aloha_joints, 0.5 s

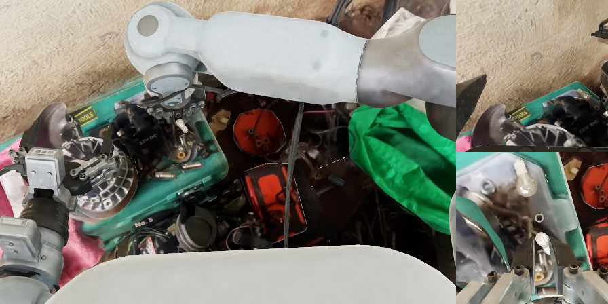R joints 10 83 -69 73 155 -24 71, 464 70 232, 4 1 -100, 9 -100 0, 15. L joints 102 -74 -32 -127 -14 12 0, 416 210 372, 95 -15 -28, -15 -99 2, 101. Camera 73 9 1207, 32 -2 -95, -5 -100 0
[1.786, -1.287, -0.566, -2.220, -0.249, 0.213, -0.003, 1.00, 0.171, 1.444, -1.209, 1.280, 2.698, -0.426, 1.242, 0.15]

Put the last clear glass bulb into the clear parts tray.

[1.786, -1.287, -0.566, -2.220, -0.249, 0.213, -0.003, 1.00, 0.148, 1.439, -1.197, 1.270, 2.674, -0.432, 1.236, 0.27]
